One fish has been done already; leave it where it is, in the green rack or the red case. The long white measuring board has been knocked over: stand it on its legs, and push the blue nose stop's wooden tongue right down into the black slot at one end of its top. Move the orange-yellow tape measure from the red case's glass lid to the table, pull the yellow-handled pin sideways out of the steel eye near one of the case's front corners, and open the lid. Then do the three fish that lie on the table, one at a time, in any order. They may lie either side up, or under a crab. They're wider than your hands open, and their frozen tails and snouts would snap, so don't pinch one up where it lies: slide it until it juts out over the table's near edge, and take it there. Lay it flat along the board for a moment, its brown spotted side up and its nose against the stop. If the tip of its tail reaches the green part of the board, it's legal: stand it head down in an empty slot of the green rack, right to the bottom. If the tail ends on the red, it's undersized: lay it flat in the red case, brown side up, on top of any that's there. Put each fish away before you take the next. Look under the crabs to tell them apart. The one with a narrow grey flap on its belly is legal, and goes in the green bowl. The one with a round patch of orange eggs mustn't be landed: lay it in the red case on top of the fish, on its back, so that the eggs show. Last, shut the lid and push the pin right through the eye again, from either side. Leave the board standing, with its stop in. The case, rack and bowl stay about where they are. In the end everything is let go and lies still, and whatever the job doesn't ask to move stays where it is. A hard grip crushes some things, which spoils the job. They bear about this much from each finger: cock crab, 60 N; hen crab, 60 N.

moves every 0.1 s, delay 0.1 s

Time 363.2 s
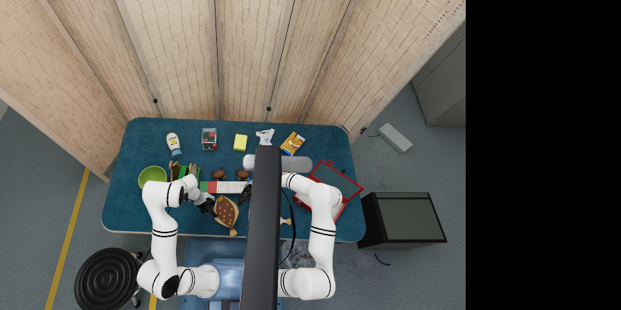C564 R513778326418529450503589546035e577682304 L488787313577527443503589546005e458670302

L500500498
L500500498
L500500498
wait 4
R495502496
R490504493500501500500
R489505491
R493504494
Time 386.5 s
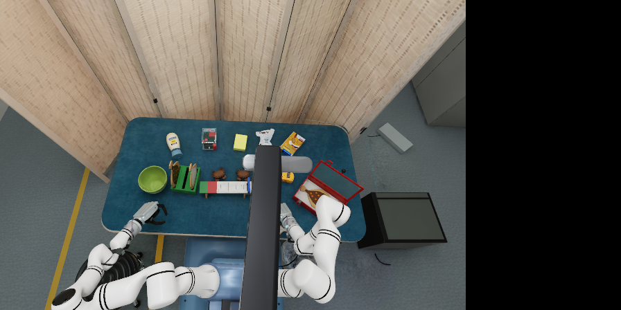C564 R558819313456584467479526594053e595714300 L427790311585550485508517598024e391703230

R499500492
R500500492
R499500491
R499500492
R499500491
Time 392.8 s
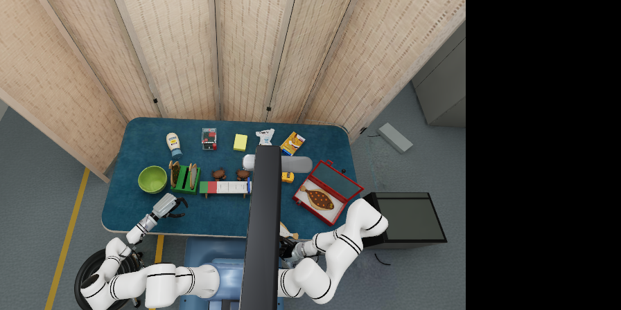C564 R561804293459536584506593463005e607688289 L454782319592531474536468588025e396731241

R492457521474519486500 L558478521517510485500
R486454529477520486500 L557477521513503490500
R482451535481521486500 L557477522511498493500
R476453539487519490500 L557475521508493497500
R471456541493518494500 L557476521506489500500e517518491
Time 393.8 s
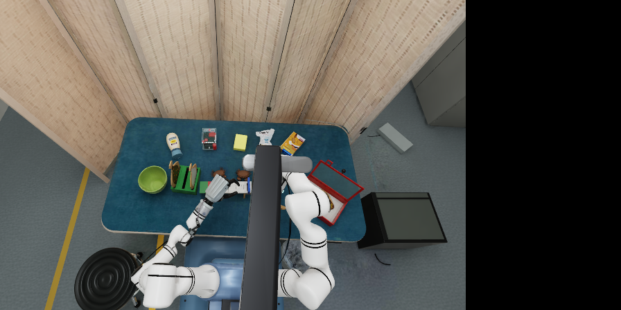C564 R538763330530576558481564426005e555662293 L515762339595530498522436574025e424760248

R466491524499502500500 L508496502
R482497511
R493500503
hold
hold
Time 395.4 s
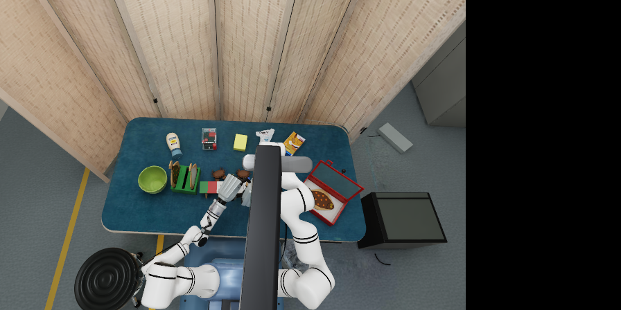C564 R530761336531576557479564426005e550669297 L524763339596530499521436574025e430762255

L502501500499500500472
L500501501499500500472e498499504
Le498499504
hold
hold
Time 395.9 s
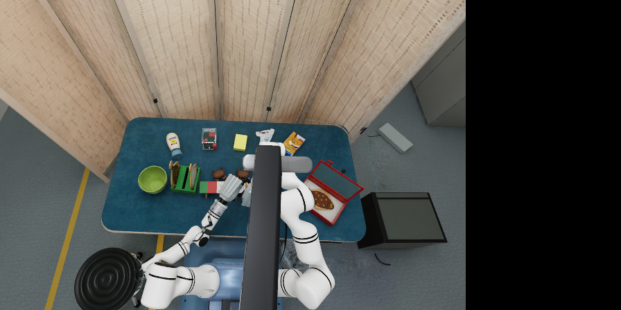C564 R530761336531576557479564426006e550669297 L525763339596529498521436574006e429762257

hold
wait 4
R500500500500500500530
R500500500500500500530
R500500500500500500516
hold
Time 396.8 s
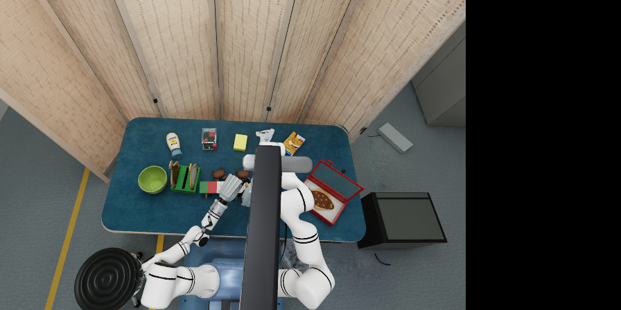C564 R530761336531576557479564426023e550669297 L525763339596529498521437575006e430762257

hold
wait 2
R496488491
R492477483
R499467485501499500500
R511463489502498501500
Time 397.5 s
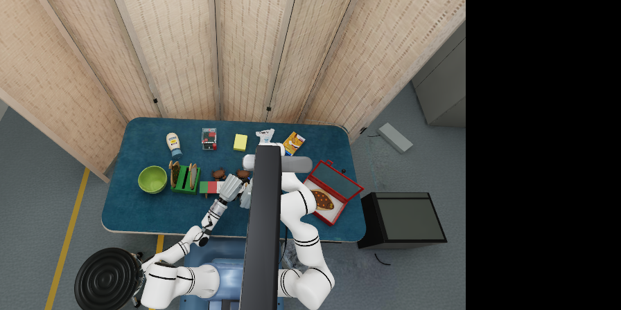C564 R528755332531576557479564426024e551663292 L525763339596529498521437575006e429761257

R528458491506494503500 Le493495512
R537456490510490504500 Le492494514
R547466486517485507500
R550477483523479510500
R552497481526480510500 L505498505492501493499
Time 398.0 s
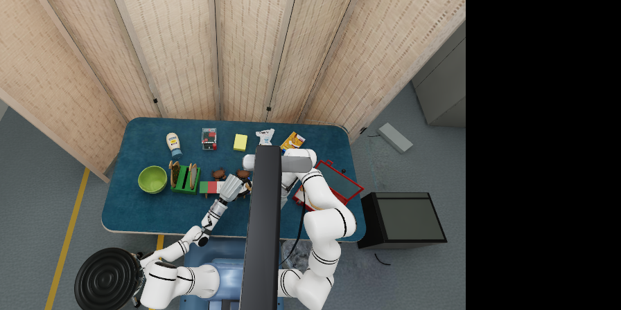C564 R548735326507560580491580440024e570647271 L525763339596529498521437574006e428760260

R547511482528481512500 L511497508483502486499e502497517
R544525482530483511500 L511496509477502482499e503498515
R543534483532486509500 L508497508474502480499
R541543485533489505500 L503497509472499479499
R547553487536491502500 L500497509470497478499
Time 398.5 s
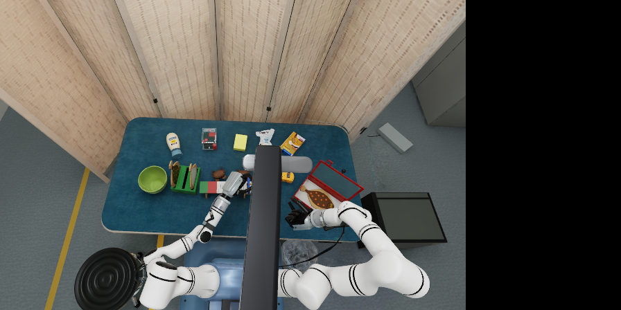C564 R564744318470516594492598480024e597647250 L529761343600500491509463592006e431761263

R558570487543491494500e557565571 L497497508469495476499e499497511
R572590486553491488500e586612570 L496499507469493476499e499496515
R585609486561493481500e605655554 L494503505471490477499
R596624487570496477500e613692528 L492505504471488478499
R598624489569501476500e606698505 L491507503473486479499e507492527
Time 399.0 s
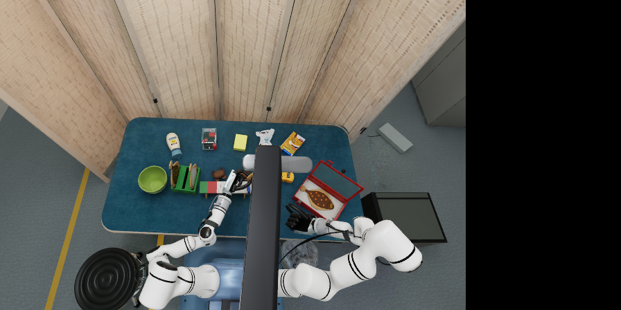C564 R565755315446485582483598507024e606662264 L525758349587455521488521597006e434760268

R596620490566507477500e591696483 L490507502474484480499e510489534
R591611491560512477500e570684467 L488511501476483483499
R579600489551514478500e545662456 L486511501476482482499
R555573486534514482500e522614459 L485513501477481482499e522483535
R522536489513509493500e505555475 L485513500479480482499e523481534
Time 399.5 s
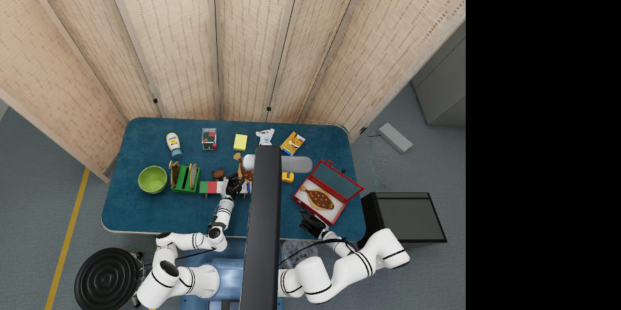C564 R587785313438454563501580560024e626701265 L517759352551444565477564573006e441757279

R501504500504503501500 L483516499480480484499
R499497503 L481519499480480484499
L479527497479480483499e512489515
L478531496478481483499
L481544493478484486499
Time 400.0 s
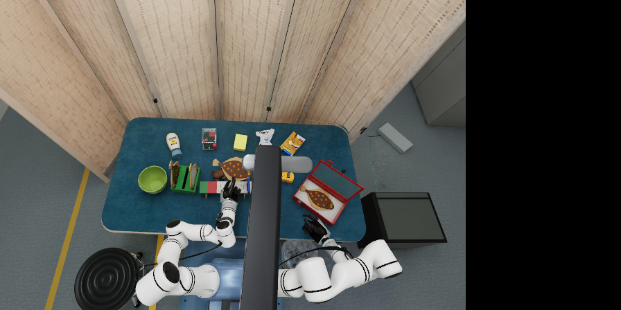C564 R590790312440451563507575565024e627713260 L503769353493468594488594531006e450751288

L485557489478485486499e493500499
L496561485482491493499e493498501
L503557485487496498499
L508548486490500501499
L510539487493501503499e504493508
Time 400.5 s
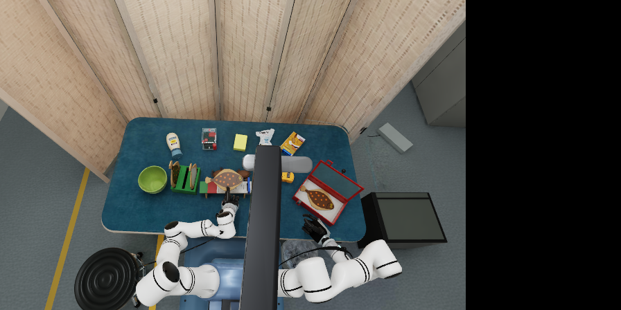C564 R590789312440450563507575566024e627714260 L500795348469497595502600504006e449752288

L507521492496503503499e503493509
L503508496498505504499
L498502498499502503499
L499503497498502503499
L500503497498503503499
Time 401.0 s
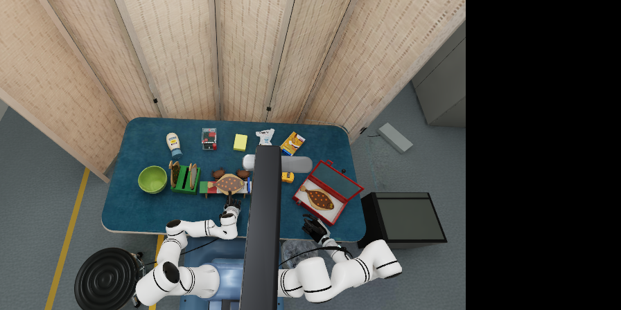C564 R590789312440450563507575566024e627714260 L502800347469499595502600502006e450751289

L500503496499503503499
L499501498
hold
hold
hold
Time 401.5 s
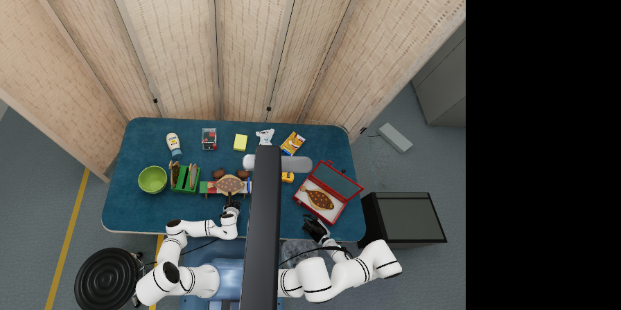C564 R590789312440450563507575566024e627714260 L502800346471499596499600501006e450751289

hold
L502506500
L504511500
L504512499e502492509
L503510499e501489512
L502508501
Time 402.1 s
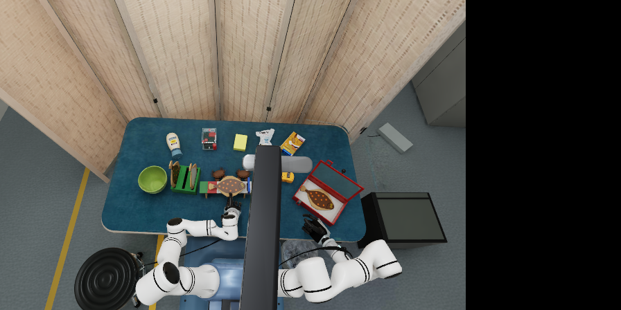C564 R590789312440450563507575566024e627714260 L503804346471499596500600501006e451749291

L501506501
L504505500e504490510
L507504499e507487513
L506502501
L502501501500501501521
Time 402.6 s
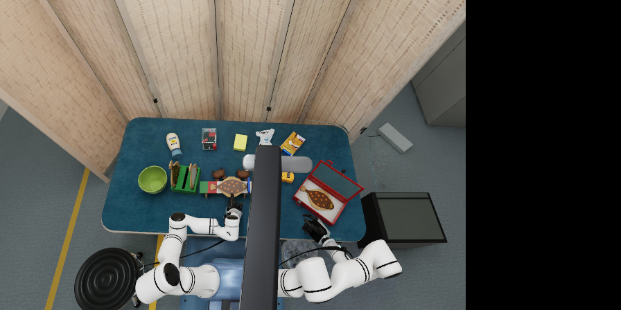C564 R590789312440450563507575566024e627714260 L505806346471499596499600501006e452745295

L500501500499500501521e500496503
L499501500499500500510
hold
hold
hold
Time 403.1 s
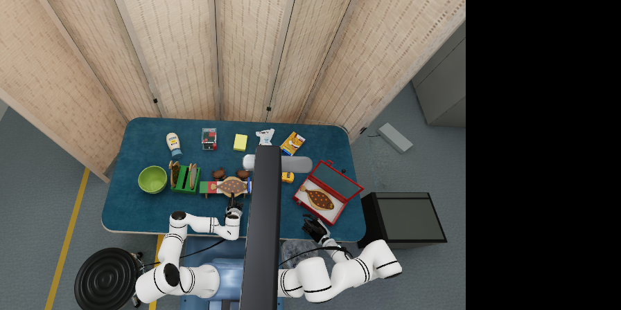C564 R590789312440450563507575566024e627710261 L505806346472499596499600500015e453744295

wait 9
R485492506489501500500 L505500486500500500506
R469485512479503500500 L509500472500500500506
R464484513470504500500 L495495469497502497505
R468491509464505498500 L477488474495502493500e462483510
R471495506462504496500 L458481477488500484500e423469507
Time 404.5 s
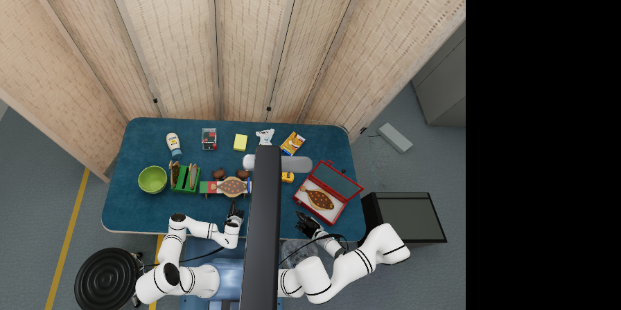C564 R580786317445474579510592537024e623693270 L505805336472504596504600497018e447744293

R471496505462504496500e464441514 L456476475481503475500
R471499506464503494500e477467505 L452471476480501470500
R471501506462504494500 L453469476481500468500
R466505508460506492500 L451468475488501472500
R455506509458510493500e456524555 L447466477494501475500e450443414
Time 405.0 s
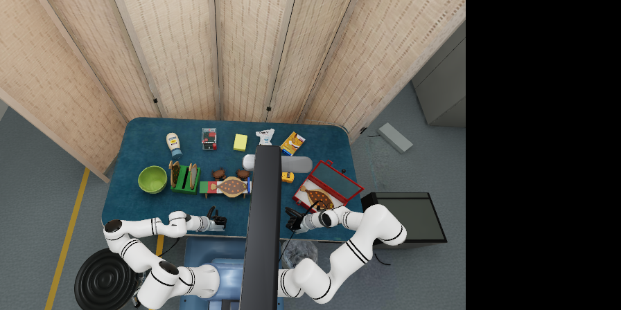C564 R567788322457537582516593467024e606674283 L482791321496543590545581463019e401720274

R440511510469510495500 L441469477506503486500e470467404
R434518511482511496500 L438466476517506493500e485481392
R437523509506508500500 L440471477527509505500e498484396
R442525510525507503500 L447479479532510514500e511489406
R451523505527502504500e420492513 L460491485528508518500
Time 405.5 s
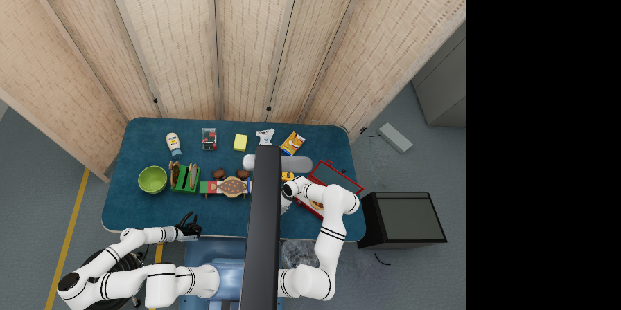C564 R541796330476552582510585449024e584682301 L459779312513517598543588479019e389707239

R460511500522498505500e400492504 L480496495516503511500
R459514493519498506500 L482498496516504512500
R472508503519498504500 L490497498513505509500
R467511510521498502500e404544465 L482501498515504512500
R457515513521499502500e416554454 L478500497525509519500
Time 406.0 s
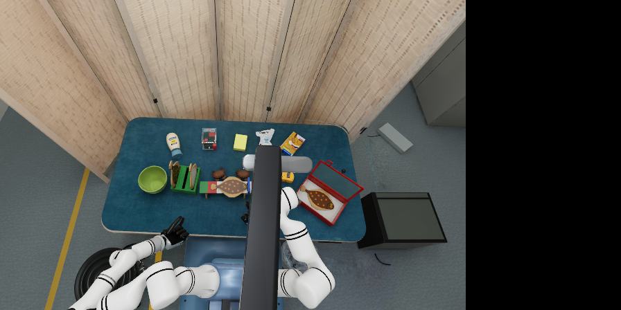C564 R522802333476515596501599484024e541686300 L449777309525487596522597507019e397709217

R455514506513496502500 L469507498527507521500
R469511504504498500500 L469509500527507520500
R485505503 L466515503527506518500
R495501501 L463521506526506516500
R502501500 L468525509519503509500
